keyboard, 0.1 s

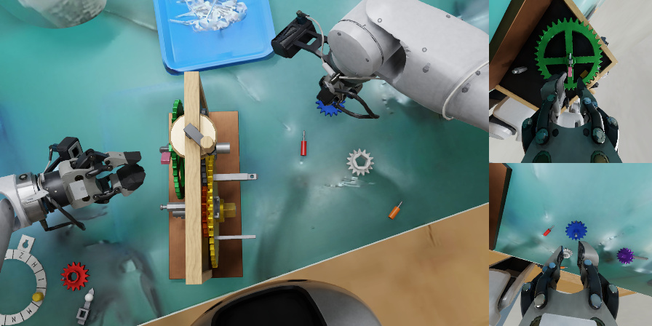R 155 837 275, -5 100 -2, 69 5 72, 26. L -175 796 143, 91 22 34, -9 -72 69, 17. Camera 946, 0 98 18, 100 0 0

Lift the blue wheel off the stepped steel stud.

R> d1 f3 w1 x1 L> x1
